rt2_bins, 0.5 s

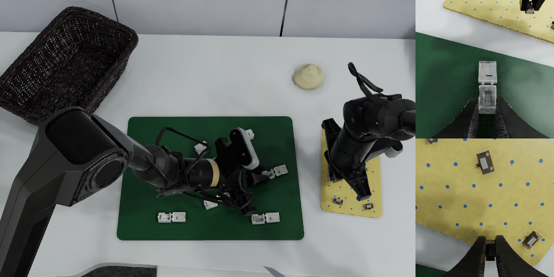R 282 -246 37, 2 -1 -100, -95 -30 -2, 10. L 288 -99 18, 27 -77 -58, -94 -33 -1, 15. Camera -120 -2 866, 50 1 -86, 1 -100 -1

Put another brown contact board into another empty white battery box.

0 137 180 136 130 128 133 242 128 129 128 130 128 128 226
